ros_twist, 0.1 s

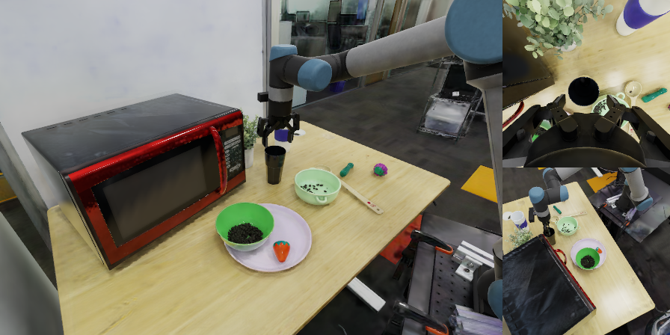R 673 -115 163, 0 0 -100, -55 -83 0, 85. Camera 297 569 561, 49 -68 -54, -82 -58 0

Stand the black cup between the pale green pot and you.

twist: {linear: {x: -0.003, y: 0.002, z: 0.003}, angular: {x: 0.00, y: 0.00, z: 0.00}}
gripper: {position: 0.085}
